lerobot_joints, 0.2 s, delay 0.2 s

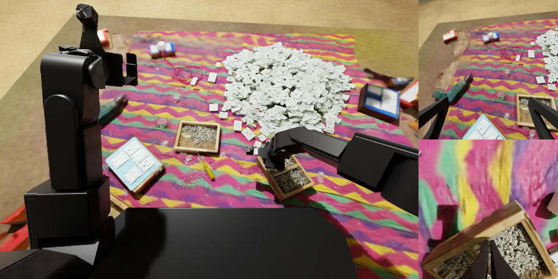R joints -37 26 74 -55 -24 38 45, 494 -203 63, -1 2 -100, 98 -19 -2, 3. L joints 17 -11 1 112 4 -1 -73, 604 266 446, 83 9 -55, 1 -99 -15, 99. Torso joints 329. Base. Camera 219 24 751, 49 1 -87, 0 -100 -1
{"right_j1.pos": -36.8, "right_j2.pos": 26.5, "right_j3.pos": 73.7, "right_j4.pos": -54.5, "right_j5.pos": -24.3, "right_j6.pos": 38.2, "right_j7.pos": 44.7, "right_grip.pos": 3, "left_j1.pos": 17.3, "left_j2.pos": -11.2, "left_j3.pos": 1.0, "left_j4.pos": 112.4, "left_j5.pos": 3.8, "left_j6.pos": -1.4, "left_j7.pos": -73.2, "left_grip.pos": 99, "t1.pos": 329.4, "forward.pos": 0.0, "left.pos": 0.0, "turn_left.pos": 0.0}

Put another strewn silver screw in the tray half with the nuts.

{"right_j1.pos": -37.7, "right_j2.pos": 26.5, "right_j3.pos": 74.7, "right_j4.pos": -50.4, "right_j5.pos": -22.5, "right_j6.pos": 39.8, "right_j7.pos": 40.4, "right_grip.pos": 0, "left_j1.pos": 17.3, "left_j2.pos": -11.2, "left_j3.pos": 1.0, "left_j4.pos": 112.4, "left_j5.pos": 3.8, "left_j6.pos": -1.4, "left_j7.pos": -73.2, "left_grip.pos": 99, "t1.pos": 329.4, "forward.pos": 0.0, "left.pos": 0.0, "turn_left.pos": 0.0}
